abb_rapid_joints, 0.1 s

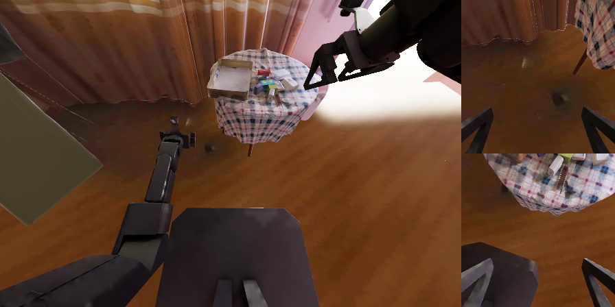R joints -80 51 68 -126 -74 -51 89, 522 -200 240, 40 15 -91, 34 -94 0, 99. L joints 7 -8 -1 87 1 1 -34, 616 265 -82, 86 8 -51, 1 -99 -14, 99. Torso joints 240. Base. Camera 219 28 418, 50 0 -87, 0 -100 0
T_ROB_R: MoveAbsJ [-80.0,51.4,68.2,-126.0,-73.8,-51.4,89.1], vmax, fine, tool0;
T_ROB_R: g_MoveTo 99.1;
T_ROB_L: MoveAbsJ [6.7,-8.5,-1.0,86.6,0.5,0.9,-34.2], vmax, fine, tool0;
T_ROB_L: g_MoveTo 99.3;
Set_torso [240.0];
Set_base [0.0,0.0,0.0];

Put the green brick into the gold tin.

Set_base [9.9,2.2,0.0];
